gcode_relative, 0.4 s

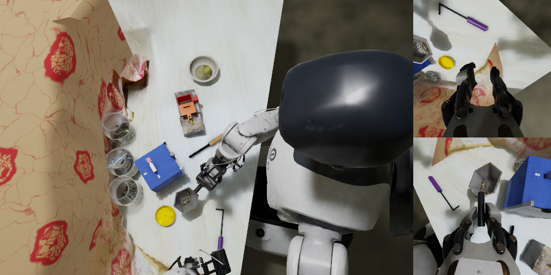R 309 72 131, 39 66 -64, 86 -50 2, 17. L 267 358 203, -15 -9 -98, -50 86 0, 32. Camera 269 191 1206, 6 -27 -96, -98 -20 0

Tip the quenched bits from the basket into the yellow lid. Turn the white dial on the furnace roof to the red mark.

T1 G91 G1 X29.6 Y16.9 Z0.1 A-1.3 B-2.6 C0.0 S0.0
T2 G91 G1 X0.3 Y-0.1 Z0.4 A0.0 B0.0 C0.0 S32.7
